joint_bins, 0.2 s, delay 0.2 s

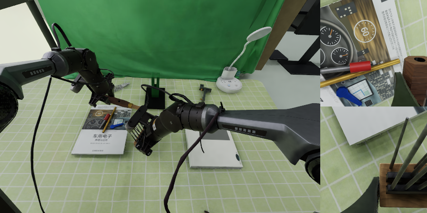R joints 52 113 -75 7 31 -19, 278 73 50, 21 37 -90, 90 -43 3, 86. L joints -8 109 -85 -1 54 -78, 432 240 92, 25 -8 -97, 91 -31 26, 28. Camera 13 38 515, 67 -2 -74, 1 -100 4

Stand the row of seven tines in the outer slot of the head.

124 120 135 116 128 133 115 128 128 128 128 128 128 0
